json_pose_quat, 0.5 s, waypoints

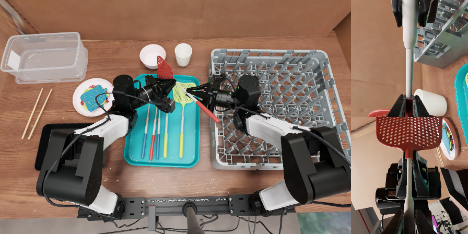R 367 -18 202, 26 96 -8, -37 2 -93, 8. L 417 40 184, 52 -84 -16, -34 -2 -94, 8. Camera 70 35 793, 33 0 -94, -2 -100 -1
{"right": {"position": [0.367, -0.018, 0.202], "rotation": [0.677, -0.698, 0.231, 0.036], "gripper": 0.008}, "left": {"position": [0.417, 0.040, 0.184], "rotation": [0.079, -0.317, 0.694, -0.642], "gripper": 0.008}}

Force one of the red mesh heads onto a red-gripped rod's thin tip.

{"right": {"position": [0.379, -0.024, 0.210], "rotation": [0.675, -0.689, 0.264, -0.017], "gripper": 0.000}, "left": {"position": [0.393, 0.010, 0.202], "rotation": [0.012, -0.232, 0.705, -0.670], "gripper": 0.000}}
